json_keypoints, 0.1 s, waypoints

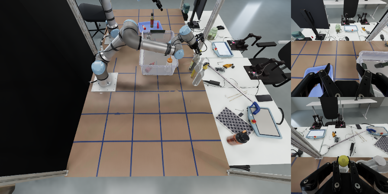R 946 -211 234, 70 1 -71, 1 -100 0, 30. L 617 422 334, 64 1 -76, 1 -100 0, 88. Camera 436 -1116 995, -1 49 -87, 100 0 -1
{"right": {"points": [861.3, -211.8, 319.7, 945.4, -185.6, 234.5, 945.9, -235.6, 234.2]}, "left": {"points": [539.9, 421.2, 426.2, 617.6, 368.2, 334.3, 616.7, 475.7, 334.5]}}

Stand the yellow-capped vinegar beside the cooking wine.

{"right": {"points": [861.0, -211.1, 304.5, 945.0, -200.2, 219.0, 945.3, -220.3, 219.0]}, "left": {"points": [539.6, 421.2, 426.7, 617.2, 367.8, 335.0, 616.7, 475.4, 335.0]}}
